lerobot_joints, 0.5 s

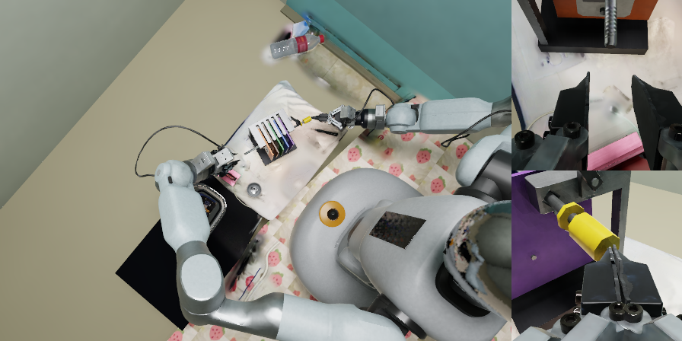R joints -89 31 9 103 38 22 -3, 382 -224 165, 80 52 -30, 54 -84 0, 0. L joints -30 -64 101 -59 -58 -18 58, 504 65 177, -23 -57 -79, -93 37 0, 23. Camera 347 147 1286, 7 -8 -99, -78 -63 0
{"right_j1.pos": -89.2, "right_j2.pos": 30.8, "right_j3.pos": 8.5, "right_j4.pos": 103.0, "right_j5.pos": 37.5, "right_j6.pos": 22.5, "right_j7.pos": -3.0, "right_grip.pos": 0, "left_j1.pos": -30.1, "left_j2.pos": -64.4, "left_j3.pos": 101.5, "left_j4.pos": -59.1, "left_j5.pos": -58.4, "left_j6.pos": -18.2, "left_j7.pos": 58.1, "left_grip.pos": 25}

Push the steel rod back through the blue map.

{"right_j1.pos": -87.5, "right_j2.pos": 32.3, "right_j3.pos": 7.5, "right_j4.pos": 103.8, "right_j5.pos": 36.4, "right_j6.pos": 20.6, "right_j7.pos": -2.4, "right_grip.pos": 0, "left_j1.pos": -30.1, "left_j2.pos": -64.4, "left_j3.pos": 101.5, "left_j4.pos": -59.1, "left_j5.pos": -58.4, "left_j6.pos": -18.2, "left_j7.pos": 58.1, "left_grip.pos": 26}
